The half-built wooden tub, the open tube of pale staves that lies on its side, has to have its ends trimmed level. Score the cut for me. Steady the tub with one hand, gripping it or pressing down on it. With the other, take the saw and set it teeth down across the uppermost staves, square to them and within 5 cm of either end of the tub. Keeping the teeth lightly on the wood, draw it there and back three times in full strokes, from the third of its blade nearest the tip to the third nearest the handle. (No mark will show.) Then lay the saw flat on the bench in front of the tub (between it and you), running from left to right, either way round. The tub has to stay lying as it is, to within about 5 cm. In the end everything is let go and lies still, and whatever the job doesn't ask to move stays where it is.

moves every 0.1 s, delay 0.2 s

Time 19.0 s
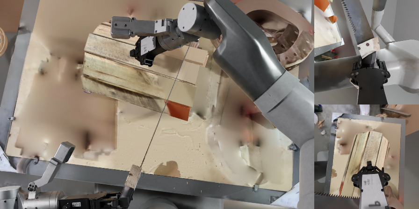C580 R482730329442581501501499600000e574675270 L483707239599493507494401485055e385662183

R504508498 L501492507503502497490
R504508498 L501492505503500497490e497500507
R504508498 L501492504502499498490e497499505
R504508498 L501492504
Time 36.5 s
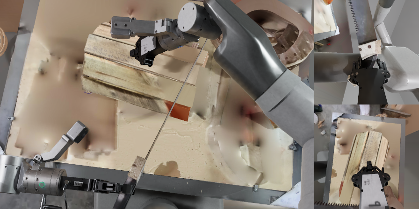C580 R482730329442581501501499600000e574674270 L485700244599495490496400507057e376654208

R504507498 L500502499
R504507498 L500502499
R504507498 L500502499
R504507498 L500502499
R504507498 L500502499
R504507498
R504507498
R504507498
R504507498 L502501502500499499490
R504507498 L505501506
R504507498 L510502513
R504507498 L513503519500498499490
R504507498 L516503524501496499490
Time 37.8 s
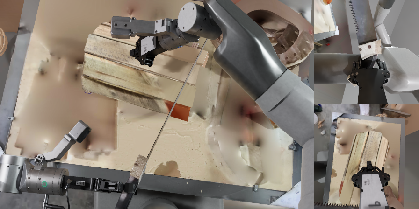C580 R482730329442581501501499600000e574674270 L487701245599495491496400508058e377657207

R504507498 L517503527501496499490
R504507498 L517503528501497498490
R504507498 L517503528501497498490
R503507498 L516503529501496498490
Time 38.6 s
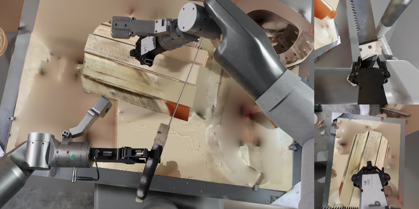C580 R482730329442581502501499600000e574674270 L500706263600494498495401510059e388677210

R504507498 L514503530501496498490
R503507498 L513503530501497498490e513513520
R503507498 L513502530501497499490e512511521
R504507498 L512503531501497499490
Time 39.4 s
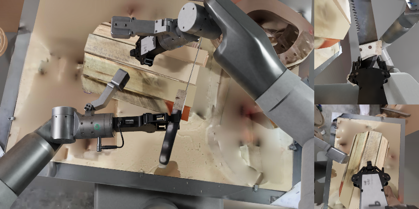C580 R482730329442581502501499600000e574674270 L511713283600493505493401510059e400689222

R504507498 L503499513
R504507498 L501498507e498497507
R503507497 L500497505e497497505
R503507497 L499497504
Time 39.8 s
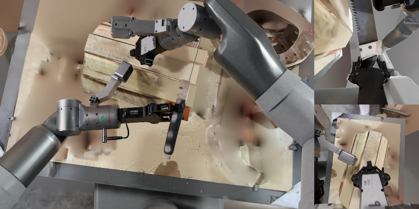C580 R482730329442581502501499600000e574674270 L513714288600493506492401510059e403691225

R504507498 L499496504
R504507498 L500496504
R504507497 L500496504
R503507497 L500497504
R503507498 L500497502
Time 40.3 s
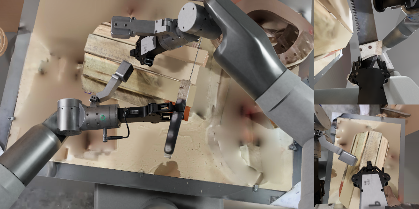C580 R482730329442581502501499600000e574674270 L513714288600493506493401510059e403691226

R504507498 L500496501
R504507498 L500497501
R504507497 L500498501
R504507497
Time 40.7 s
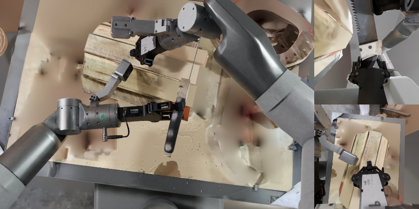C580 R482730329442581502501499600000e574674270 L513714289600493507492401509059e403691226

R504507498
R504507498
R504507498 L500501500
R504507498 L501503499
R504507498 L501504498
R504507498 L501504498
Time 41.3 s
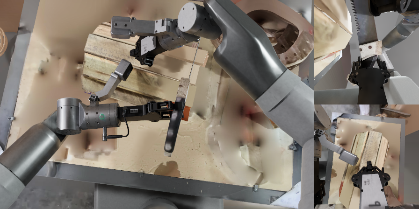C580 R482730329442581502501499600000e574674270 L513714289599493507492401509059e403691226

R504507498 L499503495
R504507498 L497501492
R504507498 L494499485500501501490
R504507498 L492498480500502501490e484489493
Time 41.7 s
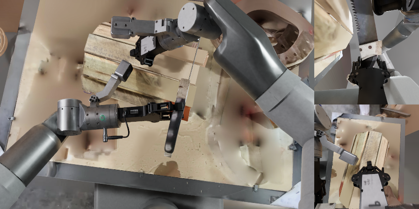C580 R482730329442581502501499600000e574674270 L513714288599492507492401509059e402691226

R504507498 L489497474500503501490e481486492
R504507498 L488496471499504501490
R504507498 L487496470499504501490
R504507498 L487496470499504501490
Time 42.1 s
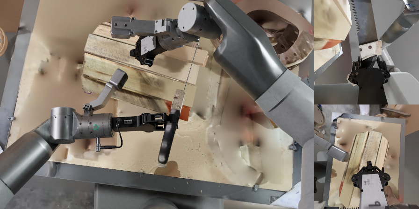C580 R482730329442581502501499600000e574674270 L509713281600493504493401509059e397687223

R504507498 L486497471500504501490
R504507498 L486497471500504501490
R504507498 L485497472499504501490
R504507498 L484497472499504501490
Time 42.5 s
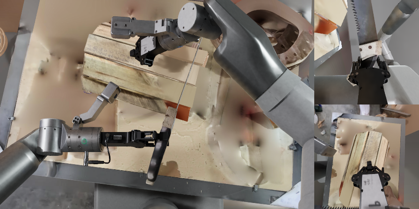C580 R482730329442581501501499600000e574674270 L503710270600493499494401509059e390680218

R504507498 L483497472499504502490
R504507498 L483498472499504502490
R504507498 L482499471499504502490
R504507498 L482499472499503502490
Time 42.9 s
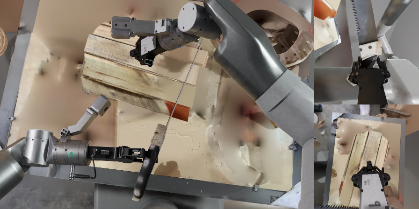C580 R482730329442581501501499600000e574674270 L497707261600494494494401509059e384673215

R504507498 L481500472499504502490
R504507498 L480500472499504501490
R504507498 L482500476499503501490
R504507498 L485499479499503501490
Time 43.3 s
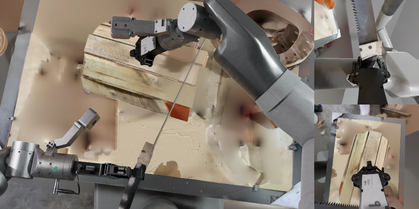C580 R482730329442581501501499600000e574674270 L489705251599495490496400508059e379663212

R504507498 L490500485
R504507498 L494501490
R504507498 L497502493
R504507498 L499502495
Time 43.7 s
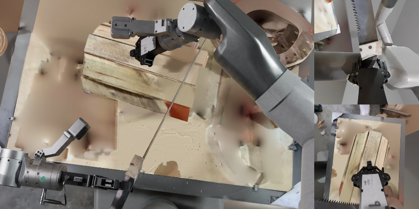C580 R482730329442581501501499600000e574674270 L484704245599495487496400508059e376657212

R504507498 L499502496
R504507498 L499502496
R504507498 L500502497
R504507498 L500503497
R504507498 L500502497
R504507498 L500502497
R504507498 L499502498
R504507498 L499503499
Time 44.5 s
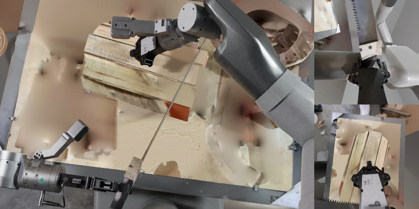C580 R482730329442581501501499600000e574674270 L483704244599495487496400509059e376656211

R504507498 L499502499
R504507498 L499502499
R504507498 L499502499
R504507498 L499502499
R504507498 L499502499
R504507498
R504507498
R504507498
R504507498 L503501503
R504507498 L506501506500500499490
R504507499 L511501515
R503507498 L514501523502498499490
R503507497 L515500526502496499490
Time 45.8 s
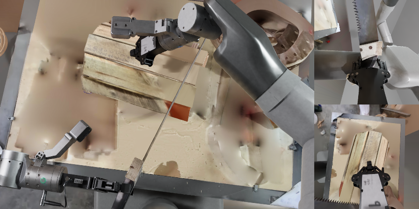C580 R482730329442581502501499600000e574674270 L485705244599495486496401510060e377658212

R503507497 L515499526502496498490
R503507497 L510497520502498498490
R503507497 L506496516
R503507497 L504495511
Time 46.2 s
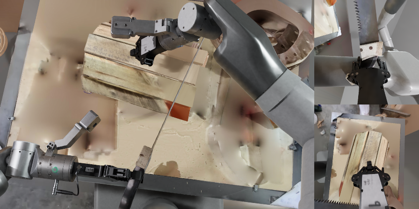C580 R482730330442581502501499600000e574674270 L490707251599495488496401511061e380665213

R503507497 L503495508
R503507497 L502494507
R503507497 L501494507
R503507497 L501494506
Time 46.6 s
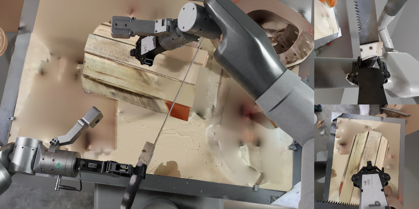C580 R482730330442581502501499600000e574674270 L491708253599495488497401510061e381667213

R503507497 L502494506
R503507497 L502494506
R503507497 L501495504
R503507497 L501496503
R503507497 L501497501
R503507497 L501498501
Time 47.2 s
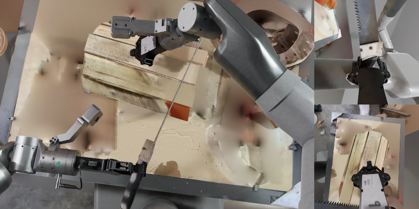C580 R482730330442581502501499600000e574674270 L491707254599495489496401509061e381668213

R503507497
R503507497
R503507497
R503507497
R503507497 L500499500497500501490
R503507497 L500499500495500502490
R503507497 L502501503
R503507497 L505501507500500500490
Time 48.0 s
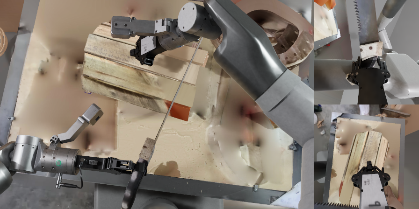C580 R482730330442581502501499600000e574674270 L491706255599494489496401512061e381668214

R503507497 L510504514
R503507497 L514505519500499500490
R503507497 L515505521
R503507497 L514507520499499500490
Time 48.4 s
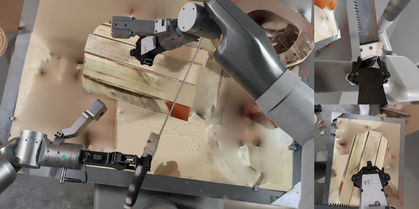C580 R482730330442581502501499600000e574674270 L494707259599495490496401513061e383671215

R503507497 L510506515
R503507497 L505505508e502502511
R503507497 L501504503e498497509
R503507497 L499503501
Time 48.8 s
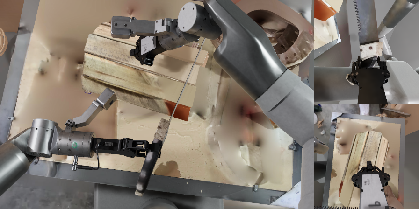C580 R482730330442581502501499600000e574674270 L500708265599494491495401513060e387677219

R503507497 L499502500
R503507497 L499502500
R503507497 L499502500
R503507497 L499502500
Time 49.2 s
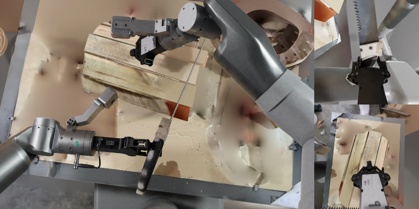C580 R482730330442581502501499600000e574674270 L500709266599494491495401513060e387677221

R503507497 L499502500
R503507497 L500502500
R503507497
R503507497
R503507497
R503507497
R503507497
R503507497 L502502503
R503507497 L505502506500499500490
R503507497 L510503513500498499490
R503507497 L513504519500497499490
R503507497 L513505522500497499490
R503507497 L512505521500497499490
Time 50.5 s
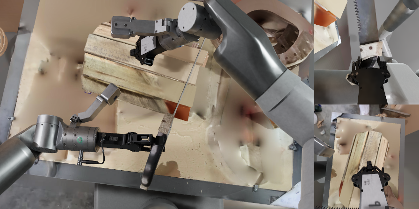C580 R482730330442581502501499600000e574674270 L502710270600494493495401513061e390679222

R503507497 L508503515e506504513
R503507497 L505502509e502500511
R503507497 L502500504
R503507497
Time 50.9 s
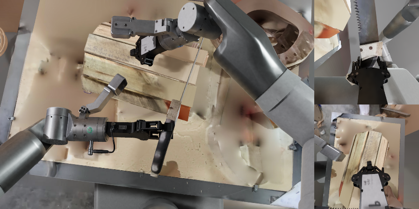C580 R482730330442581502501499600000e574674270 L507712277600493497494401513061e394683226

R503507497
R503507497
R503507497
R503507497
R503507497
R503507497
R503507497
R503507497
R503507497
R503507497
R503507497
R503507497 L503500503500499499490
R503507497 L505501506
R503507497 L509504513501496499490
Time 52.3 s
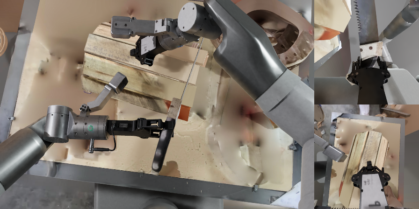C580 R482730330442581502501499600000e574674270 L507712278600493497494401513061e394683227

R503507497 L512506519501494498490
R503507497 L512506521501494498490
R503507497 L510506521501494498490
R503507497 L506505517501495499490
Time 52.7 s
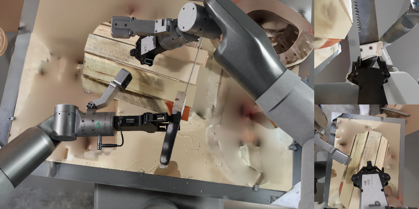C580 R482730330442581502501499600000e574674270 L511714283600491502491401512061e398686229

R503507497 L503503511501497500490
R503507497 L500501506
R503507497 L499501504
R503507497 L499500502
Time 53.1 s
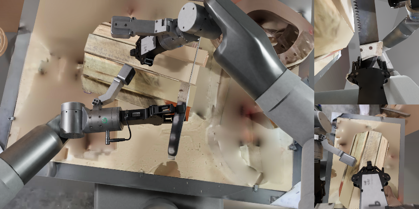C580 R482730330442581502501499600000e574674270 L514716288599490507489401511061e401689230

R503507497
R503507497
R503507497
R503507497
R503507497
R503507497
R503507497
R503507497
R503507497
R503507497
R503507497 L499500497
R503507497 L497500494499501500490
R503507497 L494498487499502500490
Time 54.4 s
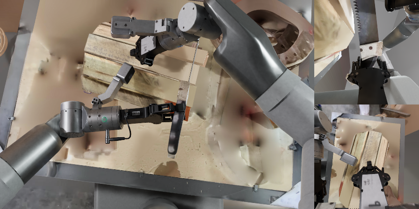C580 R482730330442581502501499600000e574674270 L514716288599490507489401510061e401689230

R503507497 L492497481499503501490
R503507497 L489496475499504501490
R503507497 L488496472500504501490
R503507497 L487496471500504501490
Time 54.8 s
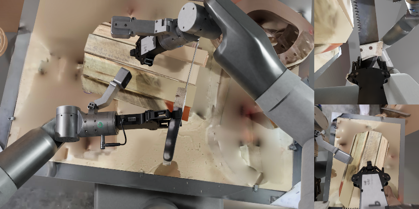C580 R482730329442581502501499600000e574674270 L511714283599491505490401511061e398686227

R503507497 L487496472499504501490
R503507497 L486496472499505501490
R504507498 L486496472499505501490
R504507498 L485496472499504501490
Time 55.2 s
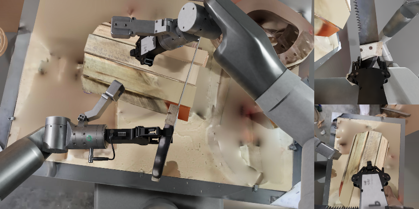C580 R482730329442581502501499600000e574674270 L505712272600492499492401511061e391681223

R503507498 L484496472499504502490
R503507498 L483497473499504502490
R504507498 L482497473500505501490
R504507498 L481498474499505501490
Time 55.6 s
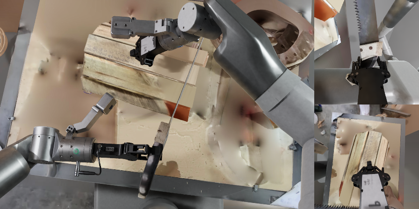C580 R482730329442581501501499600000e574674270 L499709262600493494494401511061e385674219

R504507498 L481498475499504502490
R503507498 L480498475499504502490
R503507498 L479498474499504501490
R504507498 L481499478499504501490
